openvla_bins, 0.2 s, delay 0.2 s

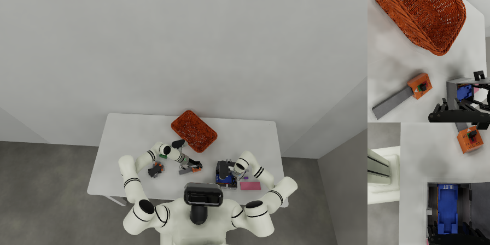R 297 341 1331, 1 48 88, 9 -87 48, 58. L 94 274 1332, 63 43 64, 77 -25 -59, 20. Camera 1405, -1 -48 -87

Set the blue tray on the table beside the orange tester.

128 128 128 128 128 128 242 128 128 128 128 128 128 83
